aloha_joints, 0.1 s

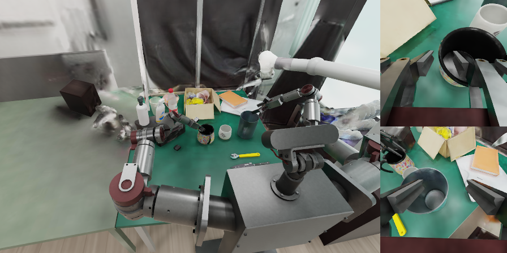R joints 162 -72 -52 -42 13 91 -62, 686 -296 208, 49 51 -71, 72 -69 0, 81. L joints -4 80 76 -30 -33 -38 -107, 682 82 85, 41 -53 -74, -81 -58 -3, 41. Camera -253 277 1004, 72 -9 -69, -13 -99 -1
[-0.063, 1.400, 1.325, -0.517, -0.581, -0.665, -1.867, 0.49, 2.827, -1.254, -0.912, -0.729, 0.227, 1.590, -1.077, 0.98]

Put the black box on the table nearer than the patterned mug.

[-0.072, 1.397, 1.322, -0.529, -0.575, -0.659, -1.864, 0.50, 2.825, -1.257, -0.913, -0.729, 0.227, 1.589, -1.077, 1.00]
